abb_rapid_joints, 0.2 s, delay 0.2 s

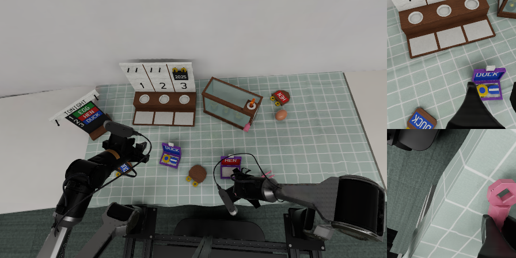R joints 72 93 -38 -14 47 -38, 105 -121 38, 11 -18 -98, 88 48 1, 16. L joints -13 46 -44 0 54 5, 216 243 240, 59 -17 -79, -32 -95 -4, 36. Camera 0 0 850, 39 10 -91, 2 -100 -9
T_ROB_R: MoveAbsJ [72.1,92.6,-38.1,-14.3,47.2,-38.3], vmax, fine, tool0;
T_ROB_R: g_MoveTo 16.2;
T_ROB_L: MoveAbsJ [-12.7,45.7,-44.1,0.3,53.6,4.6], vmax, fine, tool0;
T_ROB_L: g_MoveTo 36.3;

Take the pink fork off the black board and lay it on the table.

T_ROB_R: MoveAbsJ [72.6,94.6,-37.3,-14.9,45.4,-37.2], vmax, fine, tool0;
T_ROB_R: g_MoveTo 0.0;
T_ROB_L: MoveAbsJ [-11.9,45.3,-44.5,-0.3,54.2,6.1], vmax, fine, tool0;
T_ROB_L: g_MoveTo 36.0;
